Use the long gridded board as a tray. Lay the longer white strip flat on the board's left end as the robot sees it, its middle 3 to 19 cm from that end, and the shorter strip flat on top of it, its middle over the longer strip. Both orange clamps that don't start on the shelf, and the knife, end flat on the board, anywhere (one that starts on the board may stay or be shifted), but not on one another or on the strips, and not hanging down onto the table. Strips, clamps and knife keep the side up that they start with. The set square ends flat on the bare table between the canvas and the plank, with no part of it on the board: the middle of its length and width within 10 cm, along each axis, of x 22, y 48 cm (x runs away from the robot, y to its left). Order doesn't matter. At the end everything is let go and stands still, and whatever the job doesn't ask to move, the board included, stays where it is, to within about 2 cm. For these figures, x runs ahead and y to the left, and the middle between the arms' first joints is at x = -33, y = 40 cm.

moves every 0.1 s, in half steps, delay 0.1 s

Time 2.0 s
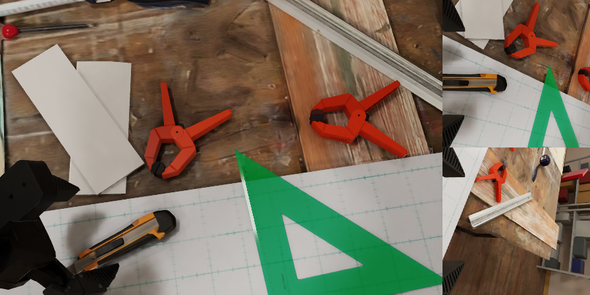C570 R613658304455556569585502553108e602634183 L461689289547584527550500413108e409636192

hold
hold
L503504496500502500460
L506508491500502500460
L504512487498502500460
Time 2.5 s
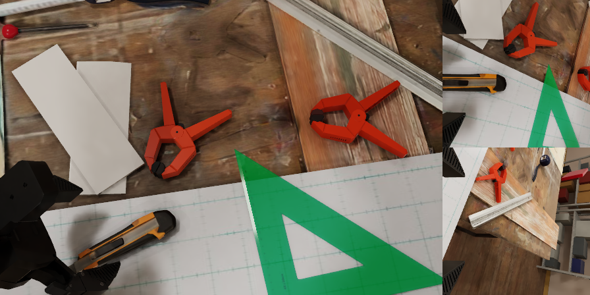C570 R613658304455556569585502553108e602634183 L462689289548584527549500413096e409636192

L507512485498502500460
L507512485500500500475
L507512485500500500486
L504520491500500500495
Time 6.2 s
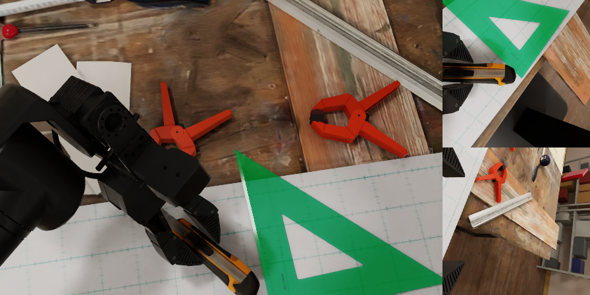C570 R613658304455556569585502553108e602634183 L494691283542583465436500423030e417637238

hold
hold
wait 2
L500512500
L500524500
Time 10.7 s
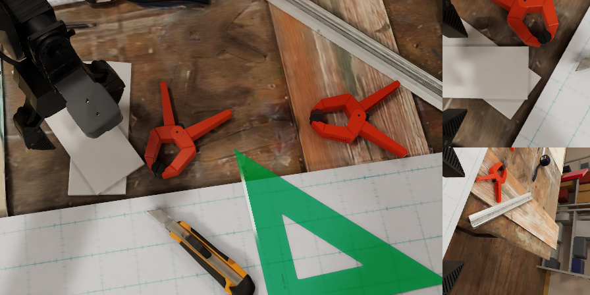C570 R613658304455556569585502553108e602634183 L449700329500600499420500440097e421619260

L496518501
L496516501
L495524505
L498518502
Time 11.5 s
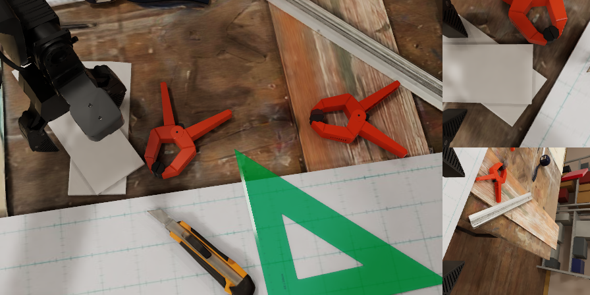C570 R613658304455556569585502553108e602634183 L448705330500600499420500440097e424620262

L500508498500502500469
L498502498500500500469
L498500500500500500475
L494504497500500502485
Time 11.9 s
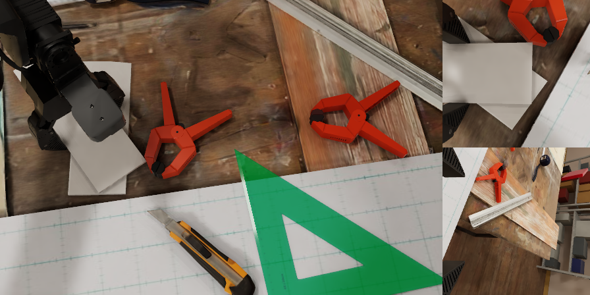C570 R613658304455556569585502553108e602634183 L448706331501600500420500441081e424620262

L496482497500500502485
L496460497500500502485
L500420502
L502392502
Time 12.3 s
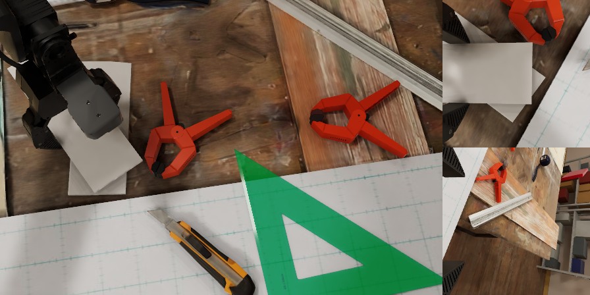C570 R613658304455556569585502553108e602634183 L448700329499600499420498440081e422619261

L503426509
L503476507
hold
hold
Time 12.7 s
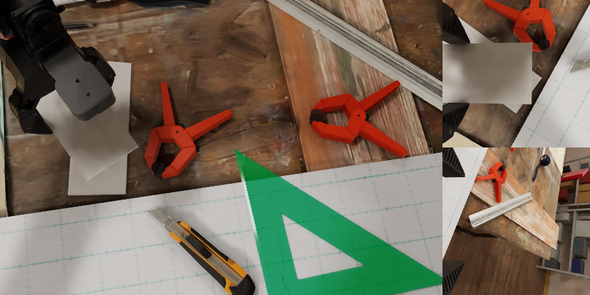C570 R613658304455556569585502553108e602634183 L448689330500600500420500441081e419617260

hold
Le498500498
L500502498500496500490e496502497
L502502498500492498490e493502493
L507504497502490498490e490504490
L507504497504488501490e486504485
L509506494502486500490e485506483
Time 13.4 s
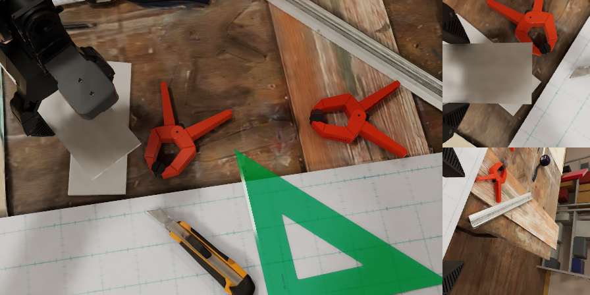C570 R613658304455556569585502553108e602634183 L448689330500600501423501436081e417617259

L510508490502482498490e483506481
L510508488504480499490e478506476
L511508482504478499490e478506474
L516508479504476499490e476504473
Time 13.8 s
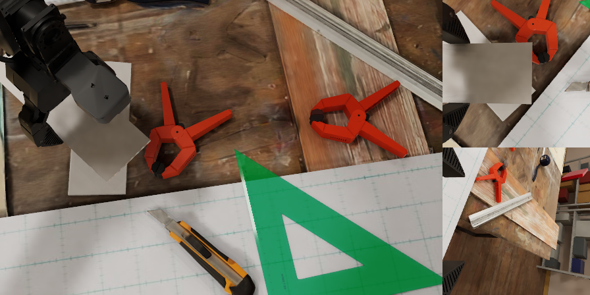C570 R613658304455556569585502553108e602634183 L450690328500600503433503425081e414618255

L515510472502476498490e477504471
L516510468503476496490e477504471
L515510462503474496490e475504467
L514510456502474498490e475502467
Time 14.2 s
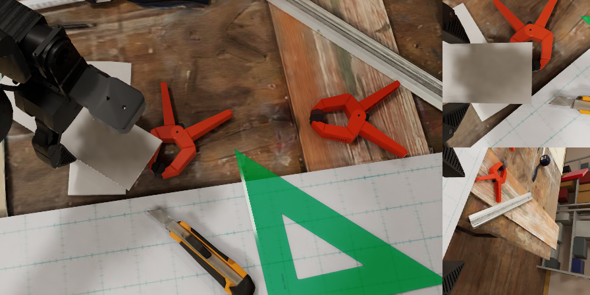C570 R613658304455556569585502553108e602634183 L452692323501600506449506414081e409619249

L515510450501474496490e475500467
L512508445501474496490e476500465
L509508441500472498490e478498465
L510506435498472498490e478496465
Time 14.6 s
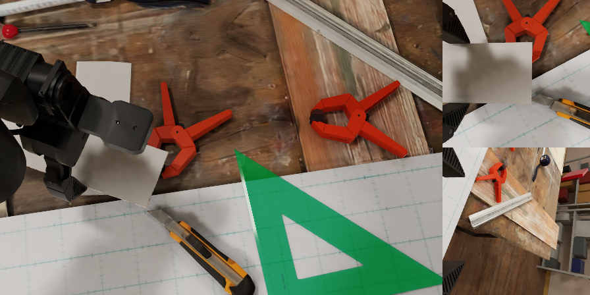C570 R613658304455556569585502553108e602634183 L454694313501600507468507405081e404619242

L507506430496474497490e479496468
L505504430496476497490e480494466
L503502429496476499490e481494468
L501500429496476499490e483494470
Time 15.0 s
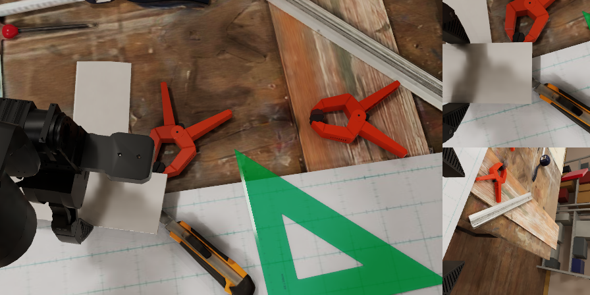C570 R613658304455556569585502553108e602634183 L455695300501600505488506401081e399618235

L499498429496478499490e483492470
L496498430496480499490e485492473
L497496436496482499490e488494475
L496496442496484501490e491494480
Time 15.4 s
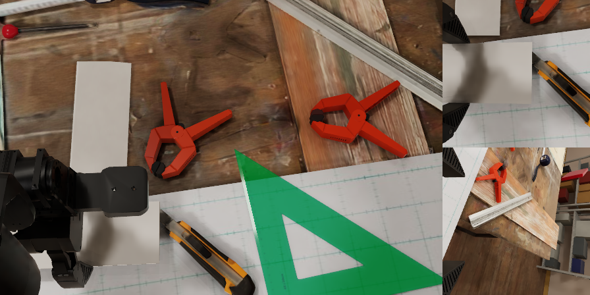C570 R613658304455556569585502553108e602634183 L454694286501600503505503400082e396616229

L496496453496486501490e493494484
L497496461496488499490e494494487
L497496471498492500490e494496489
L497498483e497498493
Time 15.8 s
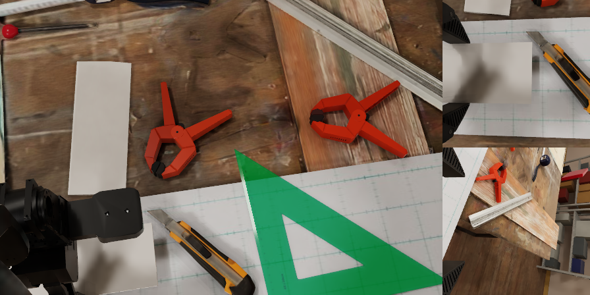C570 R613658304455556569585502553108e602634183 L453693277501600500514500401082e395615226

L499500494e500500500
hold
hold
hold
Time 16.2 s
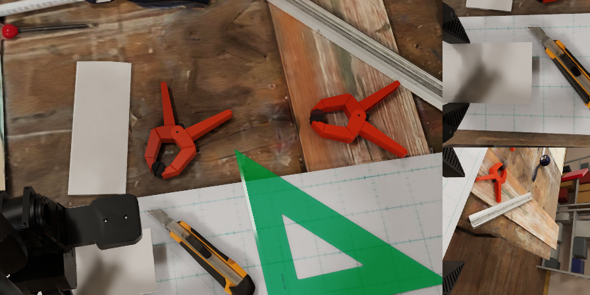C570 R613658304455556569585502553108e602634183 L453693275500600500515500401082e394615225

hold
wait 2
L500510500
L500522500
L500522498
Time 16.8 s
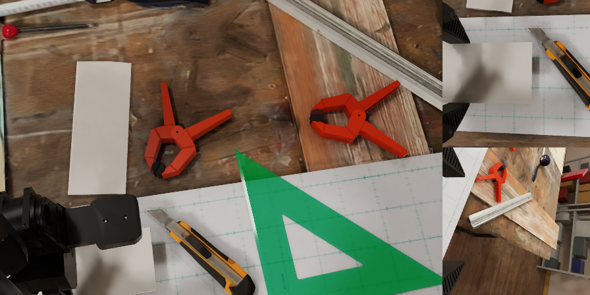C570 R613658304455556569585502553108e602634183 L452695276500600501515501401082e394615225

L500522498
L500526500
L501520496
L502520498
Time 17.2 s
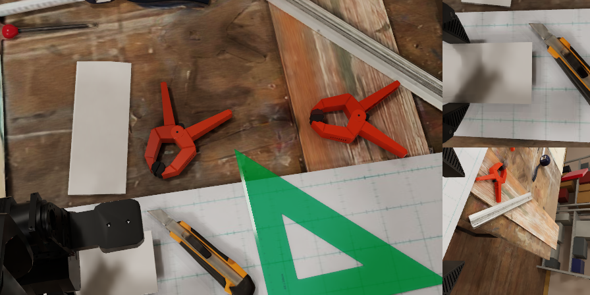C570 R613658304455556569585502553108e602634183 L452699276500600500515500401082e395617224

L502526500
L500522498
L500516498
L502512498
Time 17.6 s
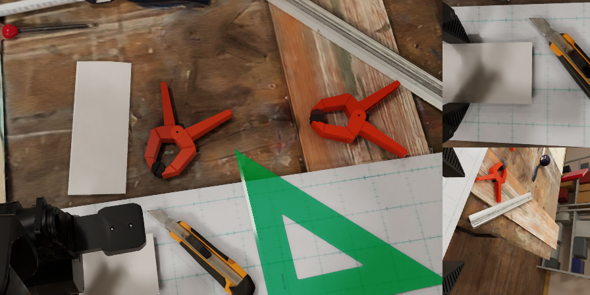C570 R613658304455556569585502553108e602634183 L452703276500600500515500401082e396619224

L500508498498498500516
L500504498498500500516e505512495
L500482500500500500513e501504496
L503464496500500500506
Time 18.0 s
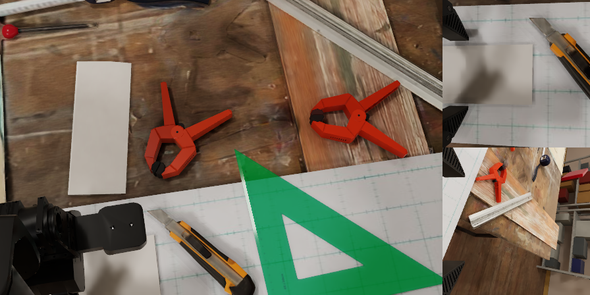C570 R613658304455556569585502553108e602634183 L452703276500600500515500401093e396619224

L502422502500500500493
L500392502500500500492
L499430508504500501493
L501480506
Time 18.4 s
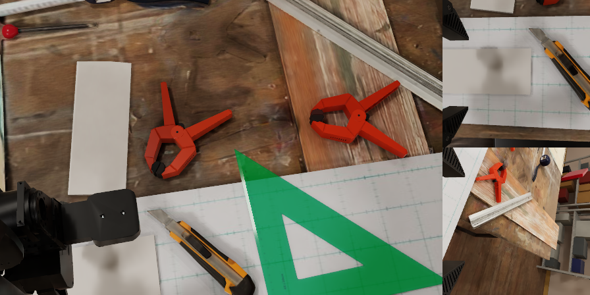C570 R613658304455556569585502553108e602634183 L453688275500600499516499401090e394614226

hold
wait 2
L500502500e498500498
L494506497e497498491
L489512494e495498485
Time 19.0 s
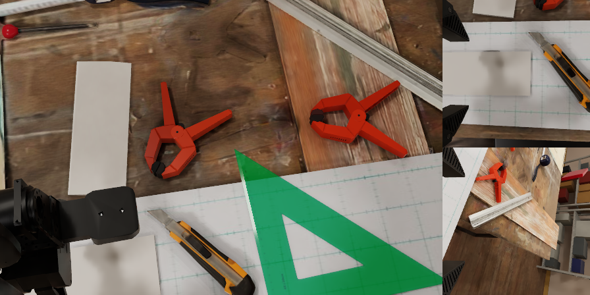C570 R613658304455556569585502553108e602634183 L453687275500600500515500401088e394613226

L482518489498500500500e492494476
L477524484496500497500e489492470
L471528482e486488463
L469530480498500498500e487486461
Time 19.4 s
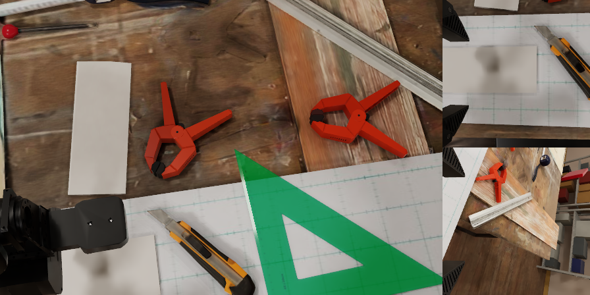C570 R613658304455556569585502553108e602634183 L449691273501600499515499401088e392612221

L470532476497500495500e485480459
L466530474499498496500e485474457
L466528474501498494500e484466454
L470526472501496492500e484460456
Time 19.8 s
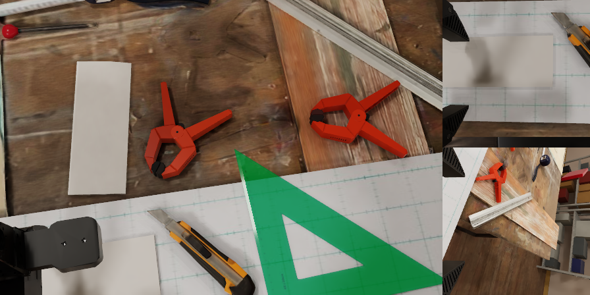C570 R613658304455556569585502553108e602634183 L444697269506600499514498401088e389607213

L471522479504494491500e484452463
L477514484506494489500e486444467
L479506492508492487500e489438474
L487496502513490486500e491434482
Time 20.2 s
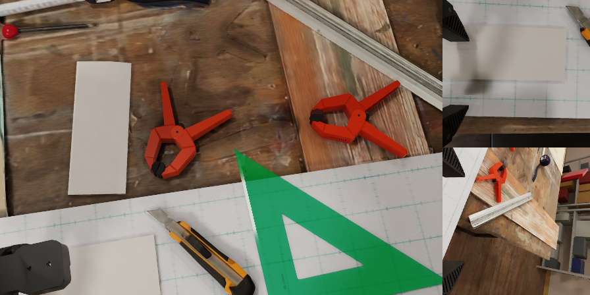C570 R613658304455556569585502553108e602634183 L440700265515599503518501402088e386597206

L491488515515488486500e493430493
L499476530517486485500e495428507
L506470544519482483500e498422524
L514464557521480484500e501428537
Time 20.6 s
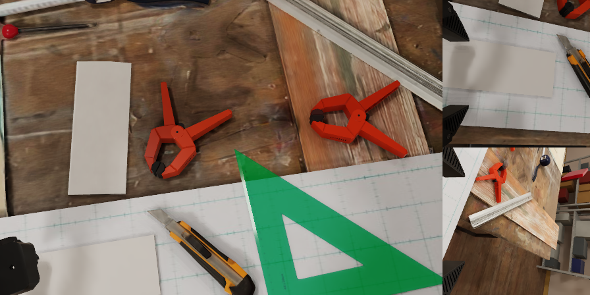C570 R613658304455556569585502553108e602634183 L441696271526595518529510405088e385583205

L521456573523478484500e506436548
L531450587525478484500e511442561
L539446599526474482500e515452572
L546446606524472480500e520462581
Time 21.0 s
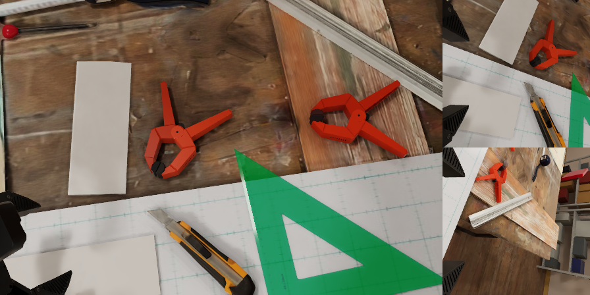C570 R613658304455556569585502553108e602634183 L447685288533585541548522415088e386570215

L549450609522470480500e525474588
L555454610520466479500e530488593
L558460604518462479500e534502596
L560470596514460478500e538514594
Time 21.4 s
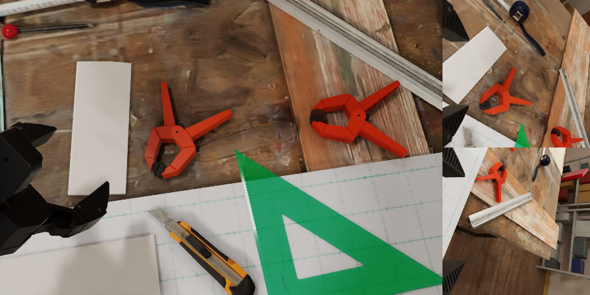C570 R613658304455556569585502553108e602634183 L457673313531571563572526436088e392565233

L558482584510460477500e542526591
L556494571506458479500e545538587
L551508556500454480500e547546580
L548520537496454479500e548554572
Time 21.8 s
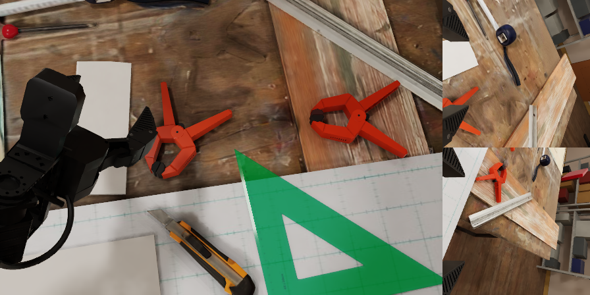C570 R613658304455556569585502553108e602634183 L466669330517562576592517466088e400570251

L543532520491454480500e549558564
L538542503487456483500e549560556
L537546488484458485500e549560545
L533550474480460486500e548560539
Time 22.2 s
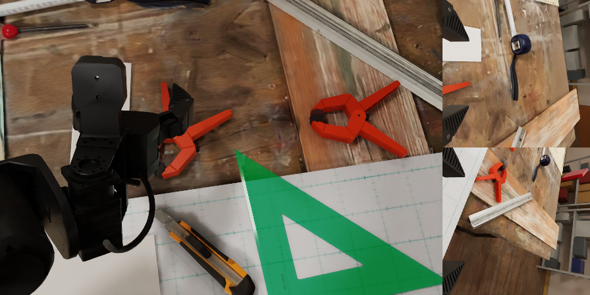C570 R613658304455556569585502553108e602634183 L472676334498567575600503499088e410581264

L531552463479462490500e543556530
L528548458479466492500e540554524
L527546452479472492500e536546517
L522538455483476495500e530540514
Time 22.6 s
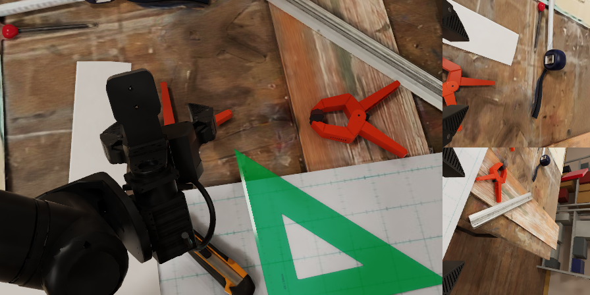C570 R613658304455556569585502553108e602634183 L477686326484577561596499527088e419591270

L519530461485480495500e527532509
L516522470489486496500e517524505
L511512484494492499500e511514504
L505508493e506508501
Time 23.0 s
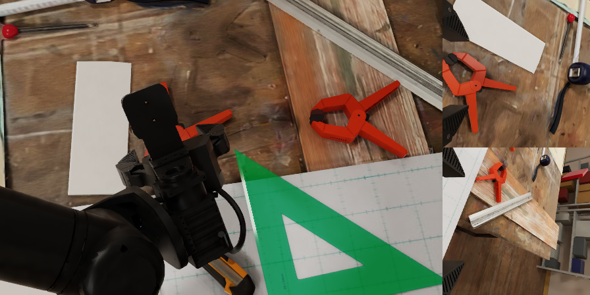C570 R613658304455556569585502553108e602634183 L480691319479583551592500539088e423597271

L502502498
hold
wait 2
L500514500
L500526500
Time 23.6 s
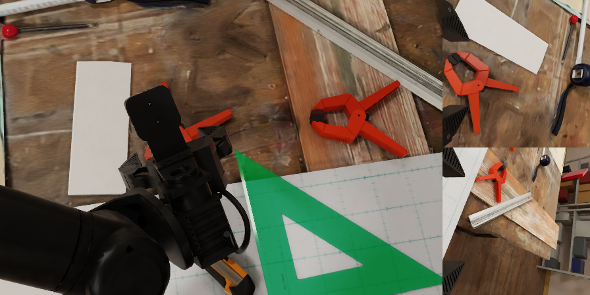C570 R613658304455556569585502553108e602634183 L480692319478584550592500540088e424598272

L500522500
L500522500
L502526502e517502509
L500520500e519496509
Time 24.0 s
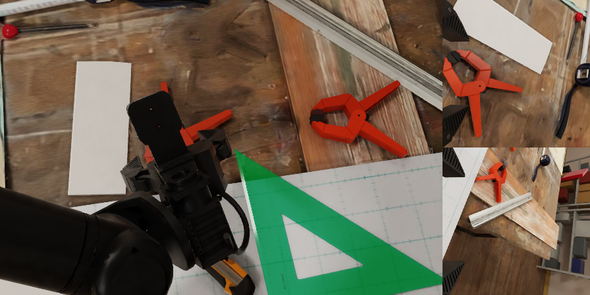C570 R613658304455556569585502553108e602634183 L480697319478584550592500540088e425600272

L500518502
L499520506
L500520500
L500516500
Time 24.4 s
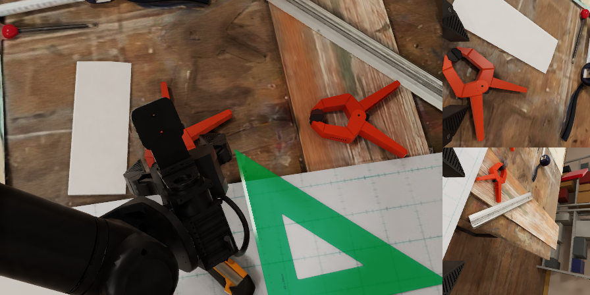C570 R613658304455556569585502553108e602634183 L480701320478584550592500540088e428602273

L500514500
L500510498500500500468
L500504498500500500468
L502502500500500500475
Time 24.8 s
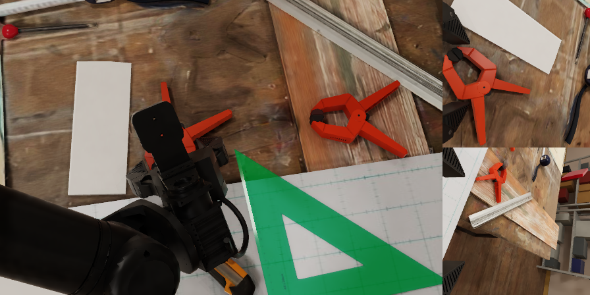C570 R613658304455556569585502553108e602634183 L480703320478584550592500540078e428603272

L500502500500500500484
L500482500500500500484
L500460498500500500484
L501446504
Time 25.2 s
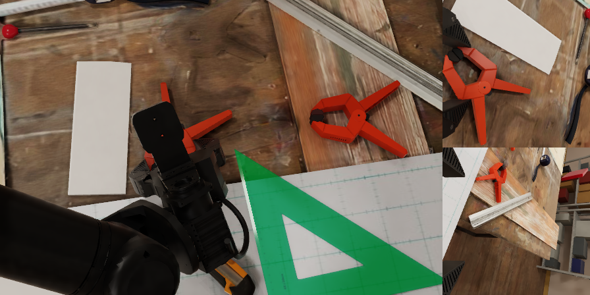C570 R613658304455556569585502553108e602634183 L480701319478584550592500540074e428602273

L503446505e494452509
L501468504e499466508
L503486505
hold
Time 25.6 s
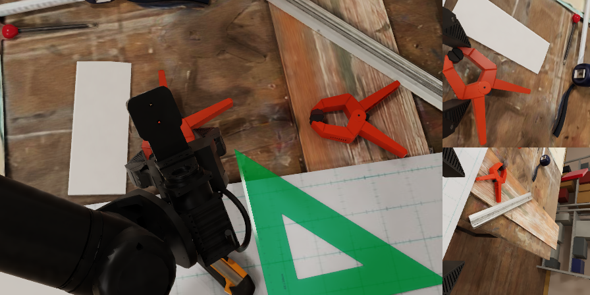C570 R613658304455556569585502553108e602634183 L480693319478584550592500540074e427596274

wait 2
L508498503500504500490e500498500
L527498507500510498490e504500501
L554496514503518494490e509504504
L580496517505528495490e515510505
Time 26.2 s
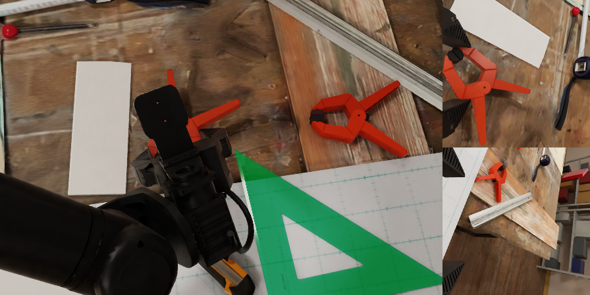C570 R613658304455556569585502553108e602634183 L484693320482584551594499535074e428596274

L601496514505536495490e519514506
L618494513505542493490e523516506
L626492509505546493490e525516507
L632490500505548495490e529520507
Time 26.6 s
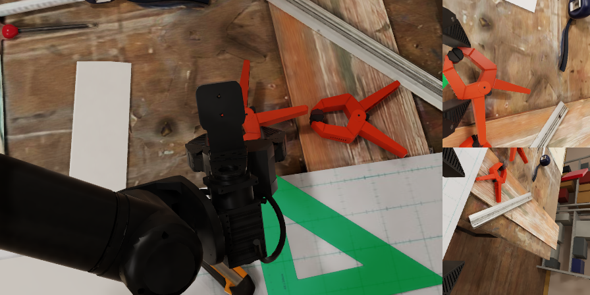C570 R613658304455556569585502553108e602634183 L507692323501582557600494506074e432598275

L634490492505550495490e531522506
L629490483505550497490e533522506
L618494477504550499490e536522504
L611496473504548501490e536522504
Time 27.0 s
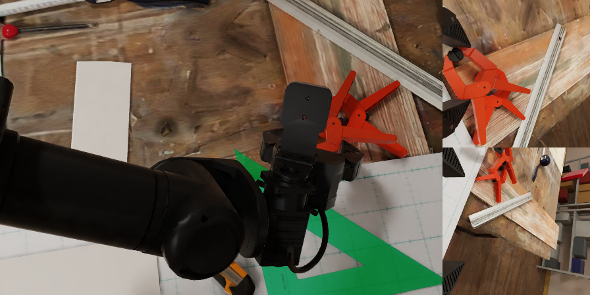C570 R613658304455556569585502553108e602634183 L534690320525580555594492468074e438602277

L592498472504544503490e534522502
L581500468501542504490e532520502
L562504471499536506490e531520499
L552506473499532506490e529518499
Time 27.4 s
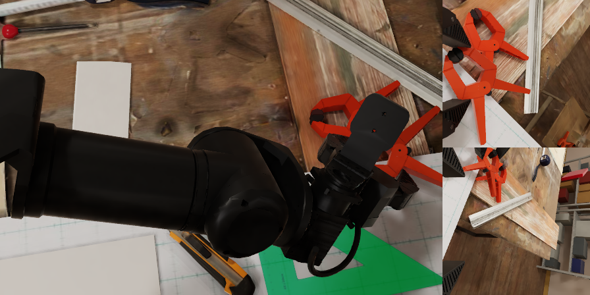C570 R613658304455556569585502553108e602634183 L553690313540580545579496438074e445606277

L537508476499528508490e527516499
L526508480499522508490e523514498
L519506487499516506490e518512499
L512506488497512504490e514508499
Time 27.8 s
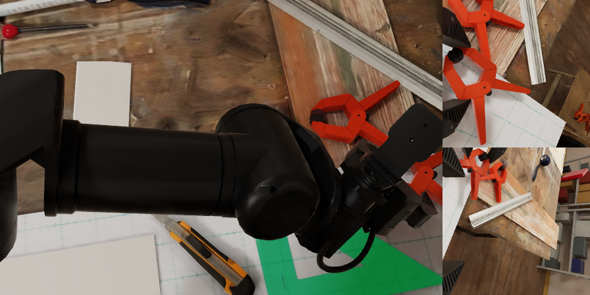C570 R613658304455556569585502553108e602634183 L560692308543583536565500424074e450609277

L507502493498506502490e508506499
Le504504499
hold
hold
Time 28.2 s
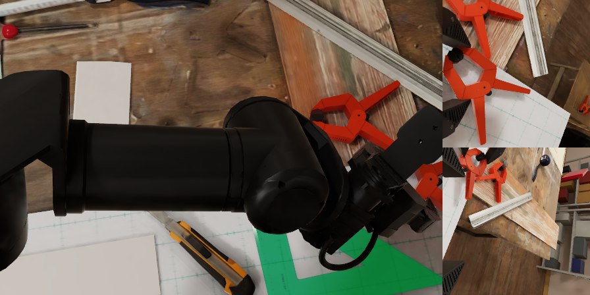C570 R613658304455556569585502553108e602634183 L561692306543584534562500421074e452610277

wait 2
L502512500
L500524500
L498530498
L498522498
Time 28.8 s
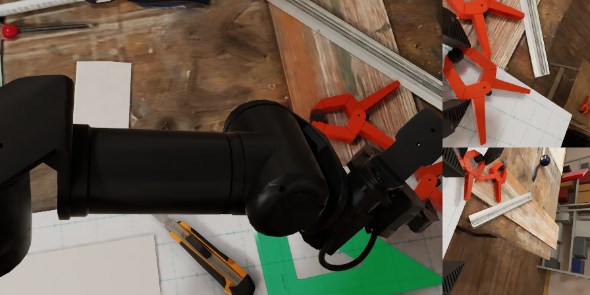C570 R613658304455556569585502553108e602634183 L562695307543584534562500421074e452611276

L500516498e502522490
L500514498e500526488
L500508498498500500515
L498502502500500500515
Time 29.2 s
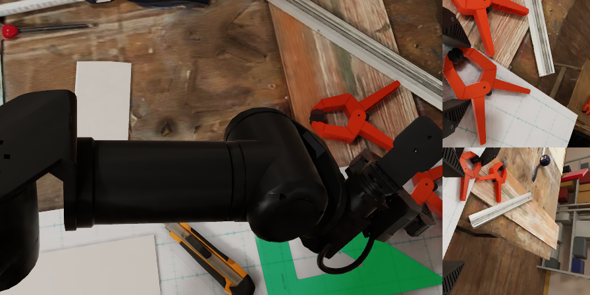C570 R613658304455556569585502553108e602634183 L562698306543584534561500421074e452615275

L498500502500498500513
L498500500500498500506
L498480500
L498462500e490498500
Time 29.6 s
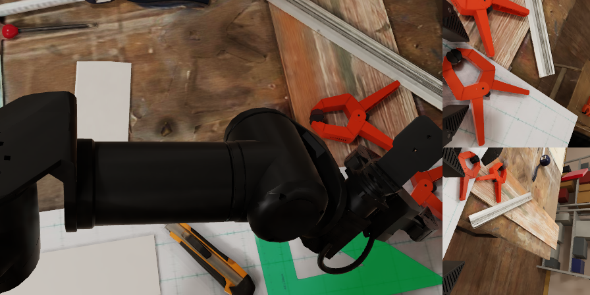C570 R613658304455556569585502553108e602634183 L562698306543584534562500421088e452615275

L499448504500500500511e489494502
L502448500500500500511
L502470502500500500508
L499488504
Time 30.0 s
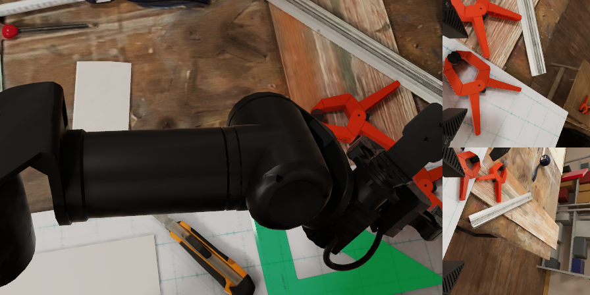C570 R613658304455556569585502553108e602634183 L562689306543584533562500421097e451613275

hold
hold
hold
hold
hold
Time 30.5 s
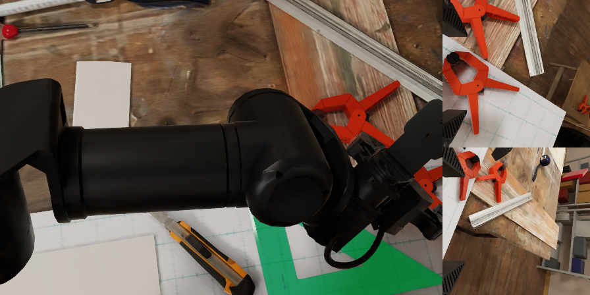C570 R613658304455556569585502553108e602634183 L562688306543584533562500421099e451613276

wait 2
L476510520499494504500e492500499
L411532567492476513500e472498497
L320556616479454525500e447496492
L242562636472436531500e428492485
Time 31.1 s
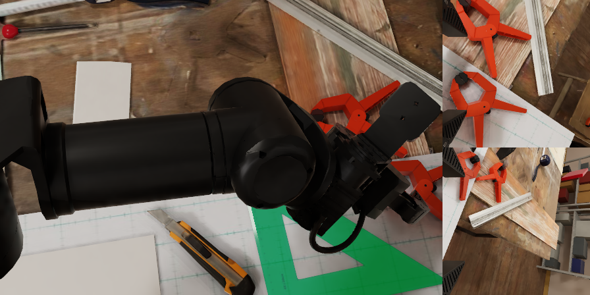C570 R613658304455556569585502553108e602634183 L549693314533589533570500429099e446612275

L198552620464426528500e414490478
L183536581462426521500e412486472
L199514543463428514500e414484468
L246496511467436504500e426486468
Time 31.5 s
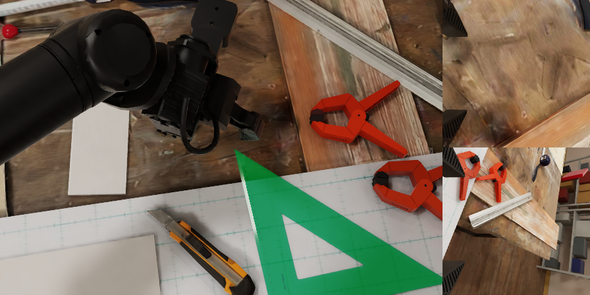C570 R613658304455556569585502553108e602634183 L487703333503599515596502472099e430610270

L310488496476452498500e444488472
L388490492486470498500e467492482
L460496495496488499500e487498494
L496500499
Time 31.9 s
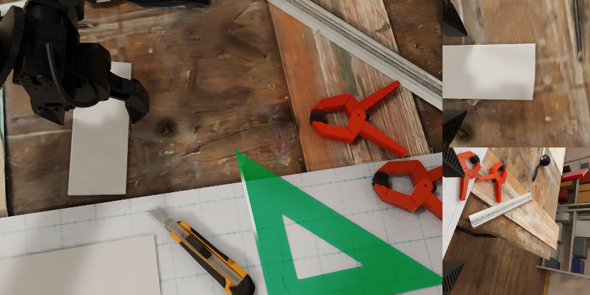C570 R613658304455556569585502553108e602634183 L454701332500600500600500501099e420608266

hold
hold
hold
L500514500
L500524498
